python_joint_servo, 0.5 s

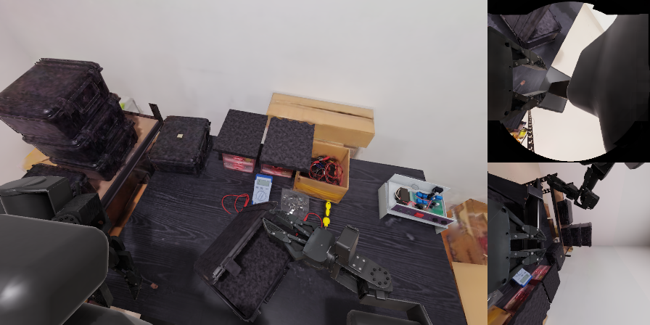R joints 46 -42 -44 -129 -48 10 63, 327 -262 311, 44 87 -20, 89 -45 1, 24. L joints -51 61 -69 -156 10 24 -81, 84 59 225, -52 -31 -79, -44 90 -6, 59. Camera 89 -242 861, 58 13 -81, 21 -98 0
right.servo_j([0.805, -0.738, -0.771, -2.249, -0.845, 0.181, 1.097])
right.gripper.move(0.024)
left.servo_j([-0.892, 1.067, -1.205, -2.726, 0.176, 0.415, -1.422])
left.gripper.move(0.059)

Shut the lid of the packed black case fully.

right.servo_j([0.813, -0.667, -0.708, -1.901, -0.681, -0.102, 1.346])
right.gripper.move(0.018)
left.gripper.move(0.058)
